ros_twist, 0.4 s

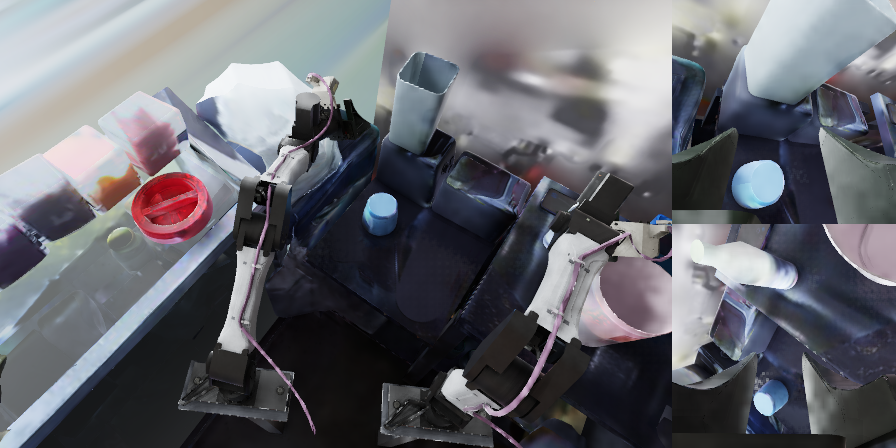R 332 -435 468, 40 -59 -70, -88 -3 -48, 40. L 677 25 378, 77 -61 -19, -45 -72 52, 73. Camera -124 14 1181, 51 3 -86, 11 -99 2

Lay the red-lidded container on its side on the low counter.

right_twist: {linear: {x: -0.195, y: -0.160, z: 0.030}, angular: {x: -0.32, y: 0.41, z: -0.43}}
right_gripper: {position: 0.040}
left_twist: {linear: {x: 0.002, y: -0.001, z: 0.002}, angular: {x: 0.01, y: -0.03, z: 0.00}}
left_gripper: {position: 0.073}
